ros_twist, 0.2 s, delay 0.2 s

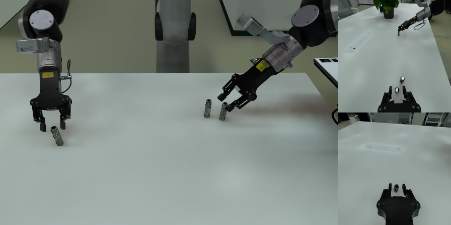R 505 -311 64, 84 14 -53, 17 -99 0, 36. L 432 118 65, 20 -69 -70, -96 -28 0, 37. Camera 945 -51 508, -73 3 -68, 3 100 1

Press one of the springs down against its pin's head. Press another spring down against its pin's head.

right_twist: {linear: {x: 0.003, y: -0.001, z: -0.001}, angular: {x: 0.02, y: -0.01, z: -0.01}}
right_gripper: {position: 0.000}
left_twist: {linear: {x: 0.001, y: -0.004, z: -0.004}, angular: {x: 0.00, y: -0.01, z: 0.02}}
left_gripper: {position: 0.000}
